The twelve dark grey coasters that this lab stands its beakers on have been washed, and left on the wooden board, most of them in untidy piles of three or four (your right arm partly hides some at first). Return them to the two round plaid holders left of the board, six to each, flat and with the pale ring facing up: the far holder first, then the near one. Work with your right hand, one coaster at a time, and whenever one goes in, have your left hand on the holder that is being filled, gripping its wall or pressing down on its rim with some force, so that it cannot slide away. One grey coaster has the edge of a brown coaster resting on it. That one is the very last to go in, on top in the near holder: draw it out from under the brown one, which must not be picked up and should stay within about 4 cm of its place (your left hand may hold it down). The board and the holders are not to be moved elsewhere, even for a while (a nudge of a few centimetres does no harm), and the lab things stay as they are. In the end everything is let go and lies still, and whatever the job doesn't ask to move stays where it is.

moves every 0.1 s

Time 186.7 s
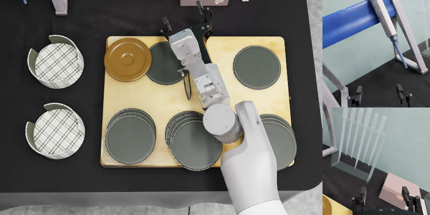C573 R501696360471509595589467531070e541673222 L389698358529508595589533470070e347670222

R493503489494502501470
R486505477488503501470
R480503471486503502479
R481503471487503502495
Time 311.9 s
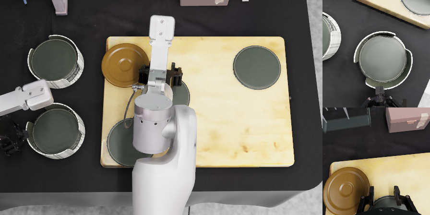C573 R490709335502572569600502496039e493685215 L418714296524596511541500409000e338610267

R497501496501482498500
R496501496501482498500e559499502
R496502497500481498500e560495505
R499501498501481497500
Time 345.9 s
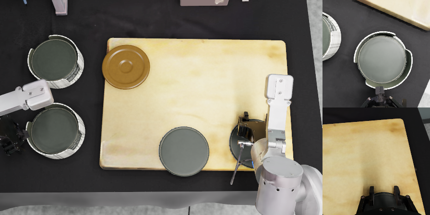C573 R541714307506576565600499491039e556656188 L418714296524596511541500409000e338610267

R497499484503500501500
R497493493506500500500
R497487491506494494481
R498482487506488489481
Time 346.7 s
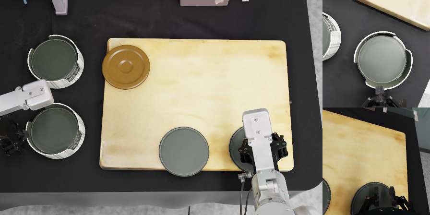C573 R540707297507563577595472514022e561640176 L418714296524596511541500409000e338610267

R496502482503487485500
R497502483503487485500
R497502482503488485500
R497502482504489484500
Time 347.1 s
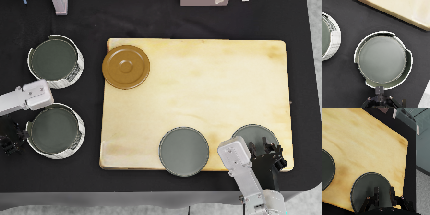C573 R540707292508557582582449527022e563631174 L418714296524596511541500409000e338610267

R497502483504489484500
R496504482503489485500
R497503482503489484500
R498505481503490484500e497493492
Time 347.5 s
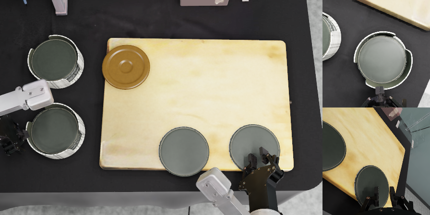C573 R538706286507549587562429535022e564625173 L418714296524596511541500409000e338610267

R498505481503491483500e495497489
R500505481503492483500
R500505482503492483500
R500506482503492483500
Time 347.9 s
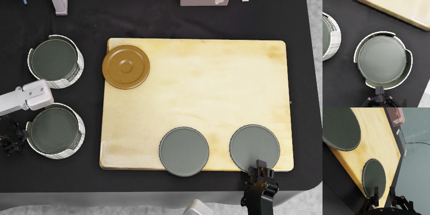C573 R538706280508542590537414536022e563624172 L418714296524596511541500409000e338610267

R499508482503492483500e495501493
R500509483502493484500e494504491
R502507488501497490500
R501506493501498493500
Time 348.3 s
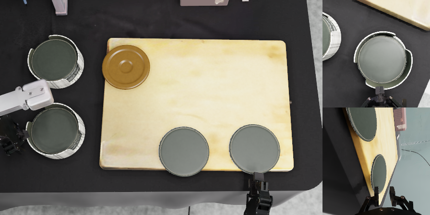C573 R537708275508537592517408536022e562625170 L418714296524596511541500409000e338610267

R501507494501498494500
R500508494501498494500
R500508495501498494500e496507496
R500508495501498494500e496507496
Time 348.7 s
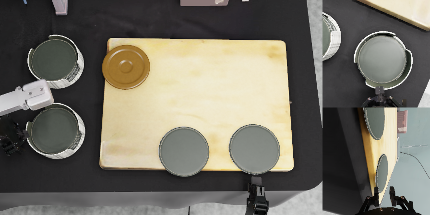C573 R537710273508535593507406534022e561627170 L418714296524596511541500409000e338610267

R502508494501498495500
R501505496500499497500
R500503498
hold
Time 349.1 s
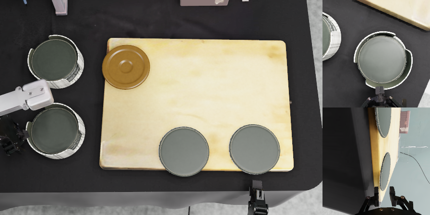C573 R538712272508534594503406534022e561628170 L418714296524596511541500409000e338610267

hold
hold
R503506508500495500500
R508511518500491500500
R510509520500494499500
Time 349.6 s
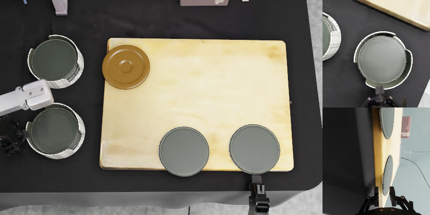C573 R539715276502535594501406535022e563629173 L418714296524596511541500409000e338610267

R506504518
R501502513
R500501509
R501496505
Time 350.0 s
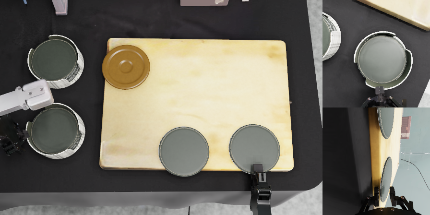C573 R539715281501534594500406534022e564630176 L418714296524596511541500409000e338610267

R501491502
R500485502
R499483503
R500486504500500500479
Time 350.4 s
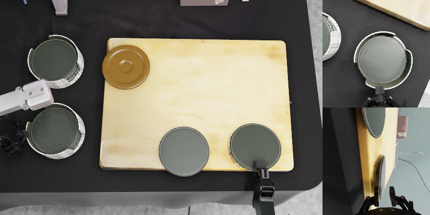C573 R540710282501534594500406534017e565627176 L418714296524596511541500409000e338610267

R500490505500500500479
R500489504500500500488
R499486504e495496489
R485488504500495500500e496498491
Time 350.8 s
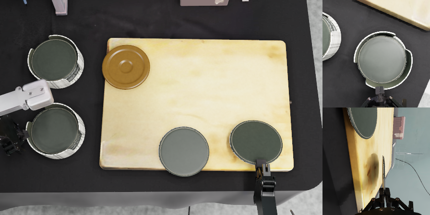C573 R538705284500535594500406535003e565625175 L418714296524596511541500409000e338610267

R473490504501491500500
R465493504500489500498
R462497503500488500498
R462498503500488501498e502507507
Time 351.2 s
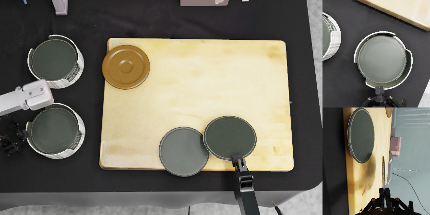C573 R525703285486534593494406534003e566625178 L418714296524596511541500409000e338610267

R463498504500489501498e502509507
R464497505500490501498
R462497505500488500498
R462497504501488500498
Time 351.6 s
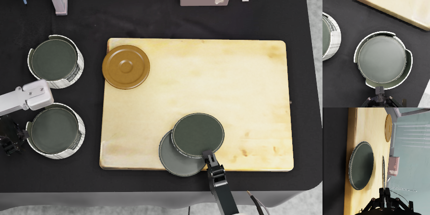C573 R511703287472535589489406533003e568627183 L419714296524596511541500409000e338610267

R462498504501488500498
R462498504500488501498
R463496505500488501498
R463496505501489500498
